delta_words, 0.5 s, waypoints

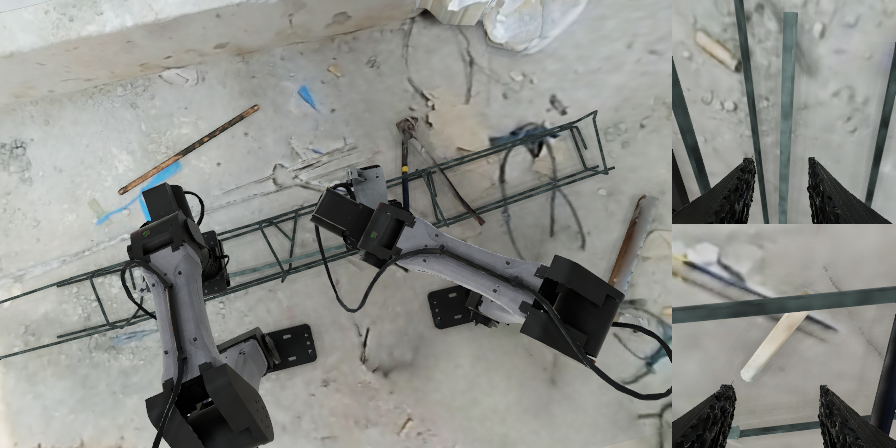R 60 956 90, 0 97 22, 98 -4 19, 50. L -211 949 -7, 5 98 -19, -24 19 95, 33. Camera 1004, 0 100 9, 100 0 0

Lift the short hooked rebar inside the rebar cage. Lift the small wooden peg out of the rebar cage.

R left 10 down 21 away 12 tipaway 2 cw 1 tipleft 3 open 1 L down 26 away 5 tipaway 1 cw 1 close 1
